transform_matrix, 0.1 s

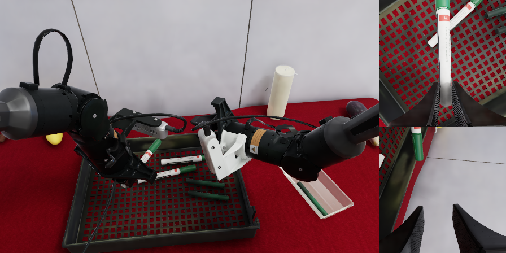R 426 -38 146, 67 69 -29, 15 25 96, 31. L 345 117 102, 20 -12 -97, -50 -87 0, 13. Camera -16 6 570, 73 -4 -69, -8 -100 -3
right matrix: -0.730 0.152 0.666 0.426 0.680 0.251 0.689 -0.038 -0.062 0.956 -0.286 0.146; gripper: 0.031
left matrix: 0.842 -0.502 0.198 0.345 -0.487 -0.865 -0.119 0.117 0.231 0.004 -0.973 0.102; gripper: 0.013

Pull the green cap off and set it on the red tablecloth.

right matrix: -0.730 0.152 0.666 0.426 0.680 0.250 0.689 -0.038 -0.062 0.956 -0.286 0.146; gripper: 0.032
left matrix: 0.803 -0.578 0.149 0.352 -0.539 -0.809 -0.234 0.089 0.256 0.107 -0.961 0.120; gripper: 0.000
